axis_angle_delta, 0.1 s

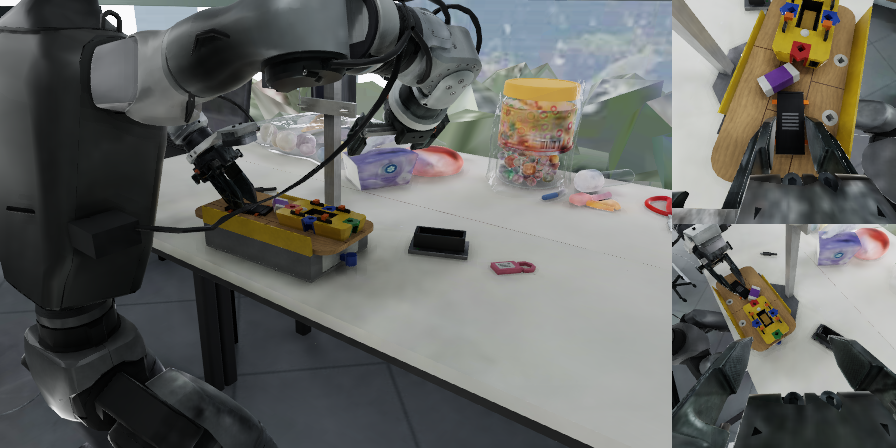R 261 -225 186, 35 65 -68, 88 -48 0, 83. L 233 10 65, 22 -61 -76, -94 -34 0, 31. Camera -289 -607 359, 71 59 -38, 64 -77 0

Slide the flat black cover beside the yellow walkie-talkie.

right position: 0.0 0.0 0.0; rotation: -0.10 -0.64 -0.76 0.1; gripper: 8.3
left position: 0.0 0.0 0.0; rotation: -0.53 -0.61 0.59 0.1; gripper: 0.0
